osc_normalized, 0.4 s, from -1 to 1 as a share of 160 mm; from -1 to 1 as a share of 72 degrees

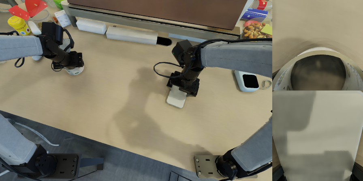R 297 -195 13, -1 1 -100, -41 -91 0, 74. L 443 309 28, 39 4 -92, 9 -100 -1, 83. Camera 31 -13 562, 44 2 -90, 0 -100 -2

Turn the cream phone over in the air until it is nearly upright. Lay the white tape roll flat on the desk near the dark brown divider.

[0.007, 0.020, 0.176, 0.005, -0.007, 0.026, 0.32, 0.020, -0.061, 0.164, 0.001, -0.007, -0.056, 0.15]
